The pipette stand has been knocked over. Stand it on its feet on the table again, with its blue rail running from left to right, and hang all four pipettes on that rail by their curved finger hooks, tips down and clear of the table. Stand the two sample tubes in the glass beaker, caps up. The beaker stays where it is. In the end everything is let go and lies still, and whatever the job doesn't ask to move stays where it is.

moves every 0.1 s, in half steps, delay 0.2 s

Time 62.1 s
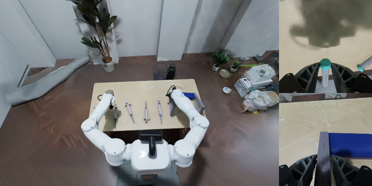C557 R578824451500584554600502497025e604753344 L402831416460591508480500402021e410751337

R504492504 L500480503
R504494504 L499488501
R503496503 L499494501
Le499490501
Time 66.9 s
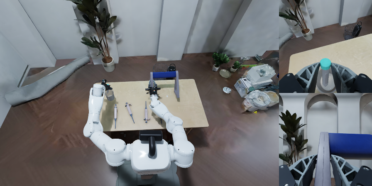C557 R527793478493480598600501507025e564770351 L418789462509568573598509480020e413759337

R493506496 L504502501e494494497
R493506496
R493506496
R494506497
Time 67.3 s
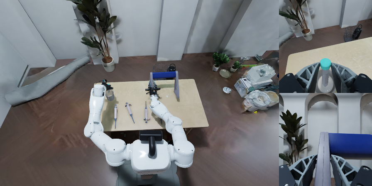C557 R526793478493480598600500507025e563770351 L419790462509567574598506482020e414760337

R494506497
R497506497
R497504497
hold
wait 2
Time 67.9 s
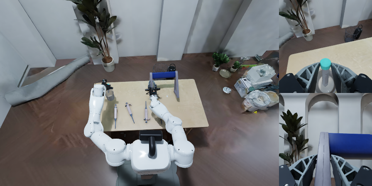C557 R526794478492480598600500508025e563771351 L419790462509567574598506482020e414760337

hold
R500500500500500500508 L503512506500500500508
L505522513
L508544515
R500500497 L509556519
R501504490 L509566511
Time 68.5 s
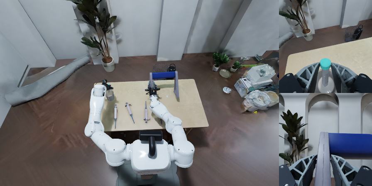C557 R526794478492480598600500508025e563771350 L419793464509566574598506483021e415760338

R502506483 L507568504
R503508476497500500500 L501572499
R505510474 L503574497
R506512470494500500500 L503564497
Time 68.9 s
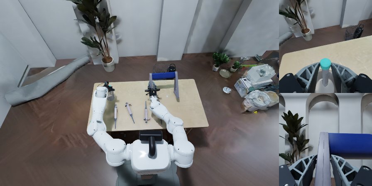C557 R525794475492480598600500508025e566772350 L420804467509566575598506483021e418763339

R506514467493500499500 L503554497
R506516464 L500540497
R504520463496500499500 L503530497
R504524463493502499500 L503516497500500500514
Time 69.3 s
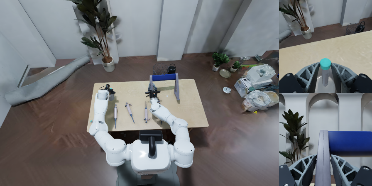C557 R526795469491483598600501509025e574773347 L420815467509566575598506483021e421766340

R506528464493502499500 L503508497500500500513
R504532463493500499500 L501504499500500500508
R504536463491500497500
R506540464490500496500 L500486494
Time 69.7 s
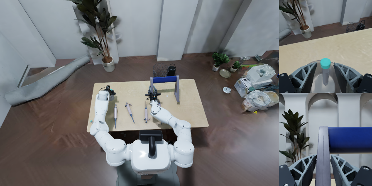C557 R526796463492484598600502508025e580775344 L420818466509566574598506483032e421766340

R506540464491500497500 L498472487
R504538469491500497500e513518477 L493452478499502501500
R505536474493500496500e509516478 L492442468
R506532481494502497500 L492444473
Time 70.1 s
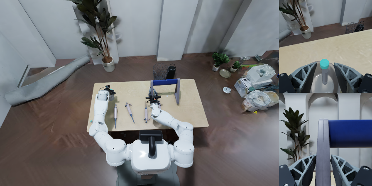C557 R527799456492487599600502509025e584776341 L421814465509567574598506482033e419766338

R506530481494502497500 L486468468499512507500
R508532477493500499500 L481486458496524513500e452462472
R506526484494500497500 L469502455494528519500e452454472
R507516493 L466508455492532520500
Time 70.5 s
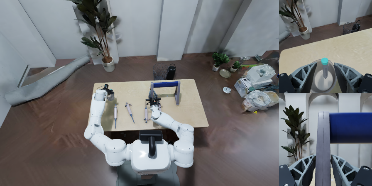C557 R527803452491489599600501509025e585778339 L420805458513567573597508475033e413763333

R504508498 L467510456491532519500
R506506500 L464512456491530519500
R506506500 L464512456494532519505
R506506500 L464512456494532519505
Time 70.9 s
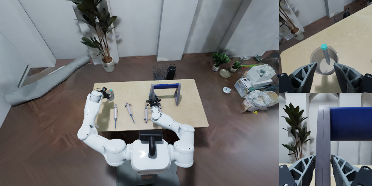C557 R527805451491491599600501509026e586778338 L415807449520573565586518452033e405755328

R504506498 L463512455492530520500
R503504500 L466510457492530517500
L466510457492532517500
L466510457494530519500
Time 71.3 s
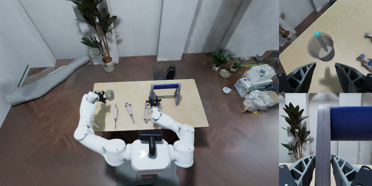C557 R527806451492491599600500509025e586778338 L409810439525579555569526432037e402750326

L467510456492530517500
L467512456492532517500
L467512459494532519505
L467512456492530517505
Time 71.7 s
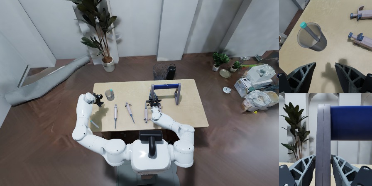C557 R527806451492491599600500508025e586778338 L403813430527585544546529416037e400747324

L469510455492530517500
L467510456492532517500
L469512457491532519500
L469512457494530519500
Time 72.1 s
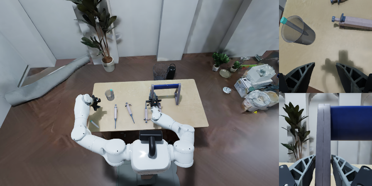C557 R528806451492491599600500508025e586778338 L398816421525591533520529406042e399745323

L470510456494532519500
L469512455492532517500
L471512454492532517500
L469512455492532517500
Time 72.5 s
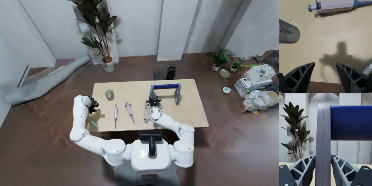C557 R528806451492491599600500508025e586778338 L391818412519595523494525403042e398744321

L471512454491532519500
L471512454491532519500
L473514453492534517500
L473514456492528514500
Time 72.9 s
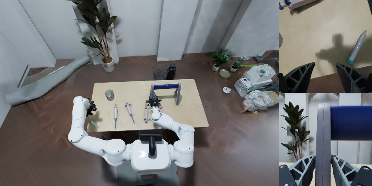C557 R528806451492491599600500508025e586778338 L386820403511598514467517407042e396742319

L483510471493518510500
L485506478495516509500
L486506476497516509500
L486508476497514509500
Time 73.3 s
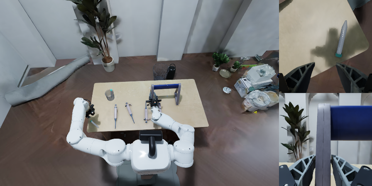C557 R528806451492491599600500508025e586778338 L381822396503600508450509414042e395741315

L489508479496512507500
L492506485496510504500
L491504486497508506500
L490504485497508506500
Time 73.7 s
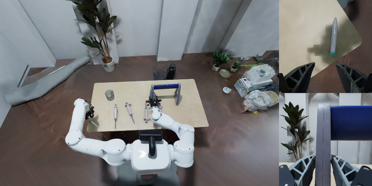C557 R528806451492491599600500508025e586778338 L379824393499600506441504419042e394740313

L491504483497510503500
L492504488497508503500
L495502493
hold
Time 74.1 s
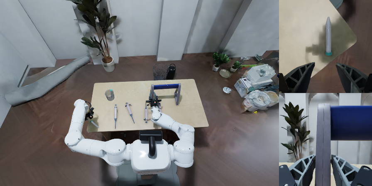C557 R528806451492491599600500508025e586778338 L377824390496600505436501423042e394739312

hold
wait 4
R500500500500500500529 L497510497
R500500500500500500529 L497518497
R501500490500500500518 L496538499500496500500
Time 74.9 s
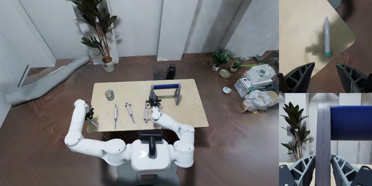C557 R528806451492491599600500508030e586778338 L377825390496600504435500424042e394740312

R501500482 L496552499499494499500
R501504460 L496562496
R502504442 L496562499499496499500
R502506436497500500500 L499556499
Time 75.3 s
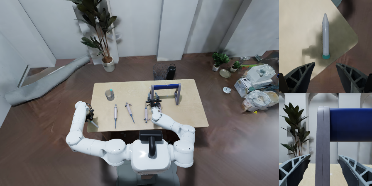C557 R528805448492491599600500508053e588779336 L376832389496600504436500423042e395742314

R502506436496498502500 L500550500
R504508449486498501500 L499536501
R510512460477500498500 L500526500
R510506474472500498500e532490480 L500512503500498500460
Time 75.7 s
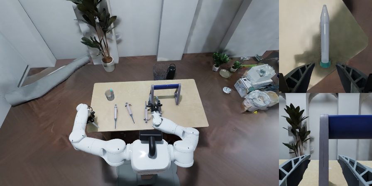C557 R529806437492494599600500508053e595779332 L375843389496600503437500422042e397746317

R514508485467500497500e531488485 L501506501500498500460
R515506490466500498500 L500502503501500499473
R515504490466500498500 L501500501501500499480
R514498494467500500500 L500500500500500500480
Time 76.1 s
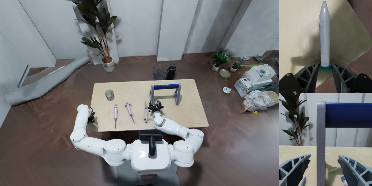C557 R532810431493517598600500508053e601776329 L375845389496600503438500422021e397747318

R514498494467500500500 L501500501500500500480
R517500494467500497500 L501484501
R517500494467500497500 L501470501
R517498497470500497500 L499446504
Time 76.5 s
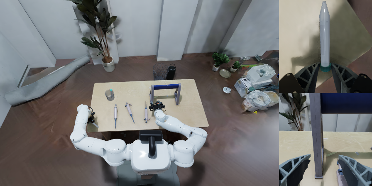C557 R534813429493544590600501508053e605772329 L375845389496600503438500422021e397747317

R515496498474500498500 L500428508504500501490
R513496498479502499500 L500432511
R515500498474502498500e492498512 L507440522509502505490
R517504497467500497500e488498516 L514440535513504509490
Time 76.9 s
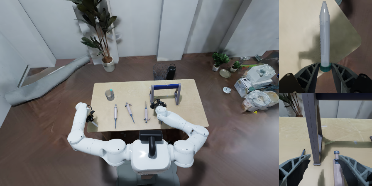C557 R537815426493563578600501508053e606769332 L375835389496600503438500422021e395743314

R517502497467502497500 L523448549520508513490
R517502497467502497500 L523460557525508515490
R515504495466500498500 L529468557525510515490
R518502498466502498500 L529468557523510516490
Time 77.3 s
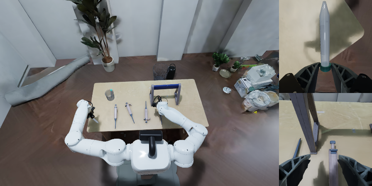C557 R540817424495580559600500508053e603768335 L378825396488598514435503424021e394740312

R518502498467502497500 L529468557523508516490
R518502498467502497500e485456543 L531468558523508516490
R517504497465502497500e483446545 L532468560522510515490
R524504498466500493500 L533468561523510513490
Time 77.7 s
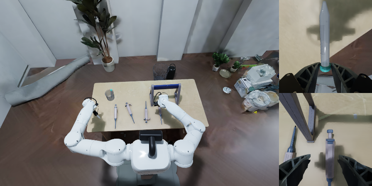C557 R543819421496593536600501507053e599764342 L382818408477592531431507428021e394739311

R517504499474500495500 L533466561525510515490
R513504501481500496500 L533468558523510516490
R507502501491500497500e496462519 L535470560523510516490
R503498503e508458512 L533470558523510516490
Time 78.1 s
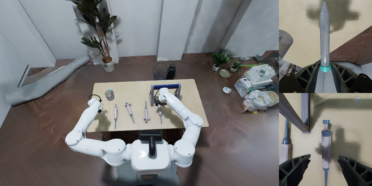C557 R547820420498599514600501507053e596756349 L387812420468582548425509434021e394741313

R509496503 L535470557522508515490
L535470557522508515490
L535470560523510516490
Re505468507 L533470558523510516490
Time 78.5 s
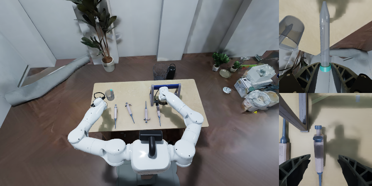C557 R547820420499599512600500507053e595750351 L393805432462568562421510440021e396744317

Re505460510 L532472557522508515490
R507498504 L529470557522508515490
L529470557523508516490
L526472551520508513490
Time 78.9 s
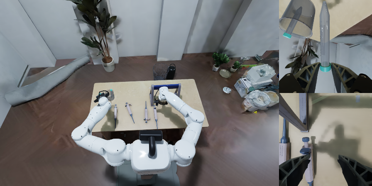C557 R547820420499599512600500507053e596747352 L399799444459552575416510447021e399747323

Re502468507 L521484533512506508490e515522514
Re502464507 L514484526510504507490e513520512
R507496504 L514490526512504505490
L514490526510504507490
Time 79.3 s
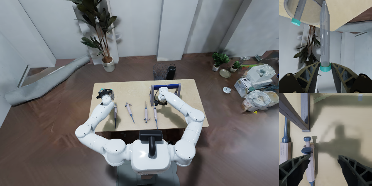C557 R546821420499599512600500508053e596745353 L403793453458537583413508452021e403751327

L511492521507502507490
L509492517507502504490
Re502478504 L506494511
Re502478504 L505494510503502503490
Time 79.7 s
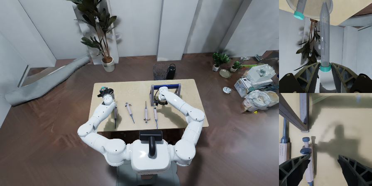C557 R547820420499599512600500507053e596743353 L405792457458530586411507455021e405753330

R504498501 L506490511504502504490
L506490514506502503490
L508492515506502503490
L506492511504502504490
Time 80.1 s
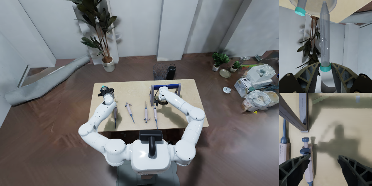C557 R547820420499599512600500507053e596741354 L406790459459527587411507456021e406754331

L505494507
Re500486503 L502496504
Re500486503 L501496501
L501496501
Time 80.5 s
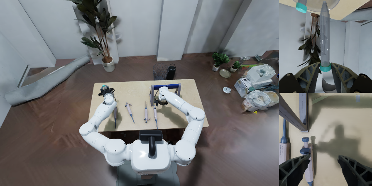C557 R547820420499599512600500507053e596740354 L407790461459524588410506456021e407754332

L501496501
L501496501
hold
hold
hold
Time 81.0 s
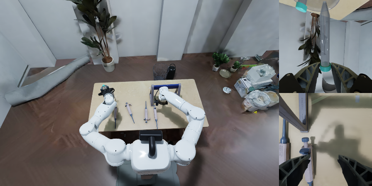C557 R547820420499599512600500507053e596739354 L407790461459524588410506457021e407754332

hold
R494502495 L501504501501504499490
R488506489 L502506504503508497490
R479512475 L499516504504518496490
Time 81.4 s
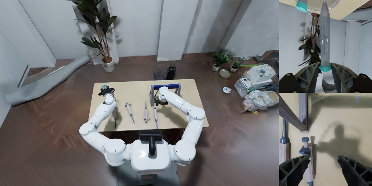C557 R547820420499599512600500507053e596739354 L408789461460524589410507458021e407754332

R470518464 L497524506503524494490
R464522456 L492530506503526494490
R463524455499496499500 L495528509504530493490
R467530459 L490540505503522494490
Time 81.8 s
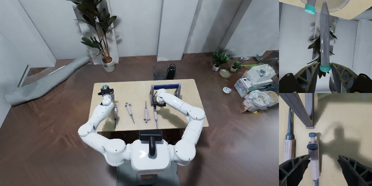C557 R542822415499599513600500507053e596740354 L410791464476521595404511473021e405754329

R470534464 L486546501501514496490
R485546481499500499492 L494560500500506497490
R496554496499498499492 L493568499
R501554501 L499572499
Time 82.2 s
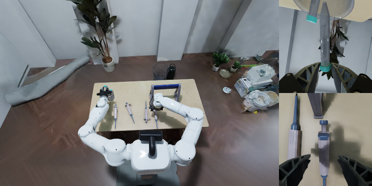C557 R535828408499599513600500508052e595742354 L409798465492519598402516489021e406756328

R501550501 L496568499
R503538500 L496558499
R504528498 L499550499
R503514500499500499460 L499536499
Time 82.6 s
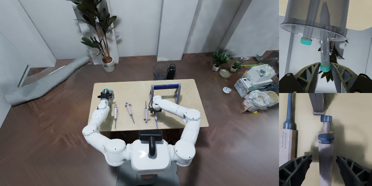C557 R535837409499599512600500509046e592747354 L409810465492519598402516489021e410761331

R501506499499500499460 L500528497
R501504499500500500469 L497516497499500501514
R500504497500500500475 L499510499497500500514
R503502497500500500475 L499506499499500499511
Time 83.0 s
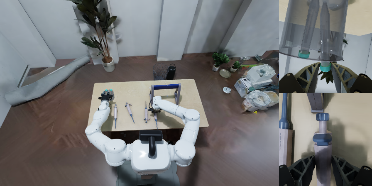C557 R535839409499599512600499509026e591748354 L409816465492519598402516489021e413764333

R503502497499500499475 L499504499
L499504499
L499504499
hold
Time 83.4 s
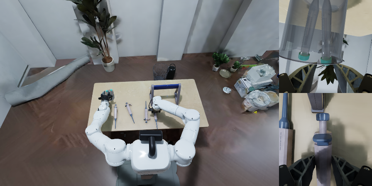C557 R535839409499599512600500509026e591748354 L409816465492520598402516489033e414764333

R501486499
R501468499
R502442504504500501490 L501490490
R503424511507500501490 L502480483
R502430513507500501490 L499478483
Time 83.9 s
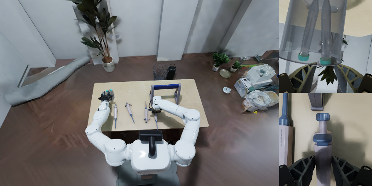C557 R535836407500599511600499509026e592746354 L409817465492520598402516489033e413764332

R516440521519500504490 L506464467497500500500
R532446527530500503490 L512450449494500500500
R542450528537500504490 L529466448487500499500
R539452528538500506490e562502451 L545492454479498497500
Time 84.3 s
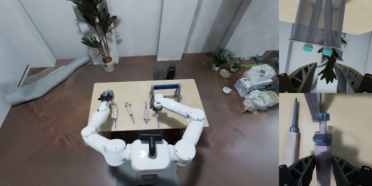C557 R539824410500598520600498508026e599742352 L410811459491521597402516488033e407760327

R543456527537500504490e559506448 L556506460474500495506
R541460524538500506490 L555506464474500495506
R543460524538500506490 L554506465473498497506
R543460524537500504490 L557506465473498497500
